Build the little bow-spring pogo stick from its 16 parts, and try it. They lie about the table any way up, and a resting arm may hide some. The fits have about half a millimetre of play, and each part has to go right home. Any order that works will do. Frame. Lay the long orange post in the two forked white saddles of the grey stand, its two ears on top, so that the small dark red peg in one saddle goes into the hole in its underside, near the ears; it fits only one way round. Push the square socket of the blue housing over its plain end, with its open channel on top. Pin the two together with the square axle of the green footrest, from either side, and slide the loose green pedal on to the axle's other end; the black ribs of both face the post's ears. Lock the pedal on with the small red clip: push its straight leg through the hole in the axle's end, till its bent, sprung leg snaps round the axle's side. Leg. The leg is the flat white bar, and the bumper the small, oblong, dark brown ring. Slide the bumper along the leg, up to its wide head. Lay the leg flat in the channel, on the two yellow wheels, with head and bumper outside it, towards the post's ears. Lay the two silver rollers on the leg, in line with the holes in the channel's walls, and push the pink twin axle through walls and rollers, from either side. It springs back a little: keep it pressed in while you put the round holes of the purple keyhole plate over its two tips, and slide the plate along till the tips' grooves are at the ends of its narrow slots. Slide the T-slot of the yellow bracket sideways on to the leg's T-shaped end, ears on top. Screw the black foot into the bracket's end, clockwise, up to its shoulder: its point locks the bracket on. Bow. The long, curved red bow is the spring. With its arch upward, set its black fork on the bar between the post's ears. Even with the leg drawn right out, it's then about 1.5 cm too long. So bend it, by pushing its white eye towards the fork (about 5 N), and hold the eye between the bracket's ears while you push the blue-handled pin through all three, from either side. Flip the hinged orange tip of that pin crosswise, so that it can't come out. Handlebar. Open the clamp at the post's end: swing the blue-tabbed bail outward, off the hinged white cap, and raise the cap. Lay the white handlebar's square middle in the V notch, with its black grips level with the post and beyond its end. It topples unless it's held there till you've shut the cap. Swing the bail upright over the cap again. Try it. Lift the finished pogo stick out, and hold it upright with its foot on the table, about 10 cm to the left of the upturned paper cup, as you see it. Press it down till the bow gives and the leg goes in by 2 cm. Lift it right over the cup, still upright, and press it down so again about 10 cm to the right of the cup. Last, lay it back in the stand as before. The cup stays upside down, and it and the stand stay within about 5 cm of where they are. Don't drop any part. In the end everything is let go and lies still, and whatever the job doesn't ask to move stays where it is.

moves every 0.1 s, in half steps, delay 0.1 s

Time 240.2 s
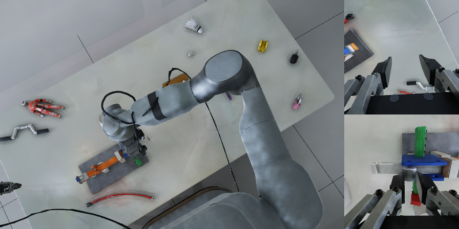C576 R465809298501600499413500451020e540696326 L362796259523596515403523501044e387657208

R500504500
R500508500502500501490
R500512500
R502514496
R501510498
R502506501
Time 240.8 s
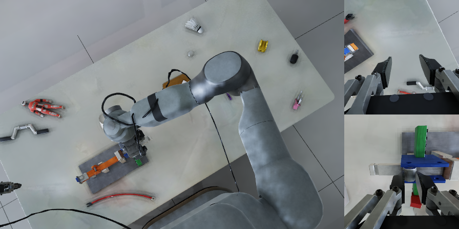C576 R465811298500600499413500451020e540697326 L362796259523596515403523501044e387657208

hold
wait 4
R502500501500500500514
R502500501500500500512
R502500501500500500510
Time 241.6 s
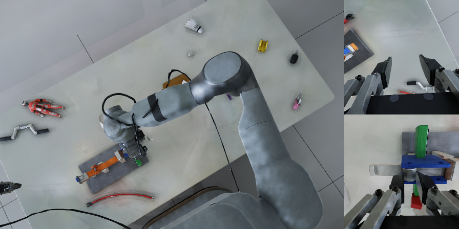C576 R465811298500600499413500451028e540697326 L362796259523596515403523501044e387657208

hold
hold
hold
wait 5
R503458508500502500500
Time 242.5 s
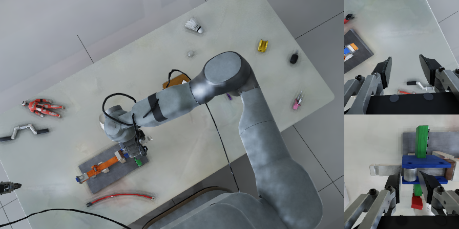C576 R465811298500600499413500451030e542696326 L362796259523596515403523501044e387657208

R507416514500506500500
R509430541502514505500
R517468555503520508500
R534490563504524506500
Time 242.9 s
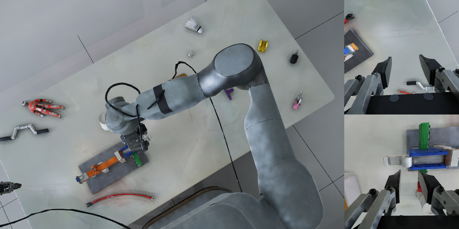C576 R470801305499600500409499459030e548691328 L362796259523596515403523501044e387657208

R516490538502514505500
R516494538502514505500
R522498549501520507500e543484506
R532498566503524508500e552484505
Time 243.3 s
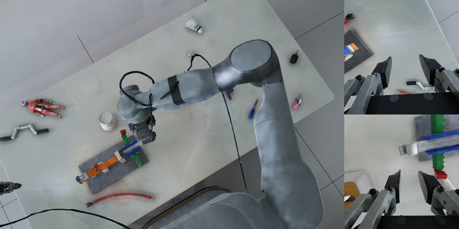C576 R475801314495600502404496472030e557689330 L362796259523596515403523501044e387657208

R522500540503514503500
R523502538501514503500
R526504550502520505500
R539506567502526505500
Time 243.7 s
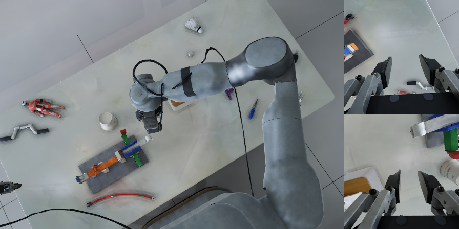C576 R480801325493600505401493484030e566688330 L362796259523596515403523501044e387657208

R523506538501516503500
R520506539501516503500
R525506548502520505500
R537508566502526505500
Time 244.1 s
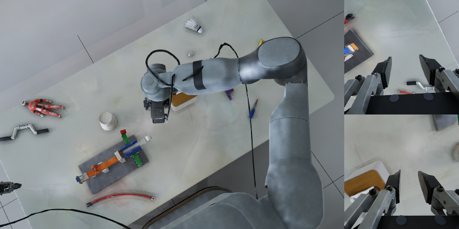C576 R487803334491599507400491497030e573688330 L362796259523596515403523501044e387657208

R519504541501516503500
R517502540502516505500
R522504551501520507500
R537508566502524505500
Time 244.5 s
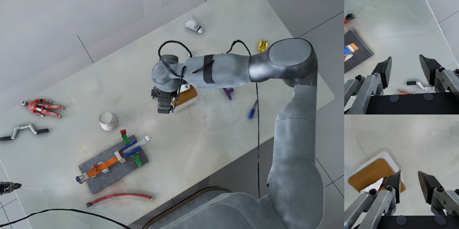C576 R493804344489599509401488510030e579688329 L362796259523596515403523501044e387657208

R517504542503516503500
R517504540502516505500
R522506551501520507500
R536510568502526505500
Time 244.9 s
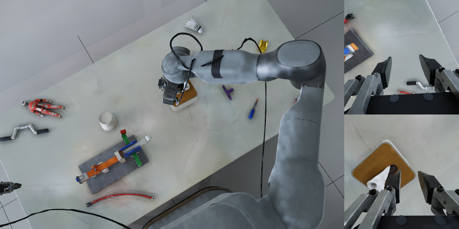C576 R498806354487598513404485522030e584689327 L362796259523596515403523501044e387657208

R518504545502516505500
R519504543502516505500
R523508553502520505500
R534512567502524505500
